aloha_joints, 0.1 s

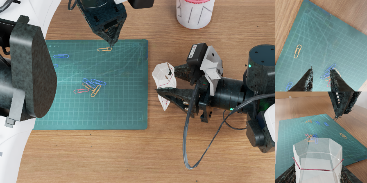R joints 13 123 40 63 -56 -15, 369 -16 70, 32 93 -19, 94 -33 -2, 48. L joints -16 145 144 -88 9 47, 460 97 97, -6 -15 -99, -87 -48 12, 22. Camera -22 7 715, 50 5 -87, 4 -100 -3
[-0.278, 2.538, 2.507, -1.544, 0.156, 0.813, 0.24, 0.230, 2.143, 0.702, 1.106, -0.977, -0.260, 0.51]

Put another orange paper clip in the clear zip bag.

[-0.250, 2.597, 2.544, -1.508, 0.083, 1.004, 0.24, 0.230, 2.143, 0.702, 1.106, -0.977, -0.260, 0.46]
